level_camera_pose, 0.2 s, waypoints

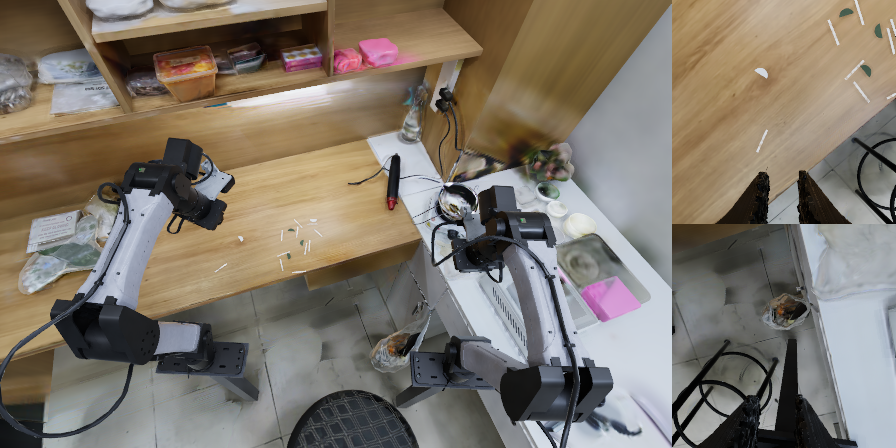R 309 709 360, -4 97 23, 100 3 5, 20. L -265 678 455, 12 94 32, 92 2 -40, 17. Camera 917, 2 84 55, 100 -3 0
R577677340496597523600503505020 L434670364512594532592502460017

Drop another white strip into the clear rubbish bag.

R580668344495595530600504503020 L438674364512594532586506450016
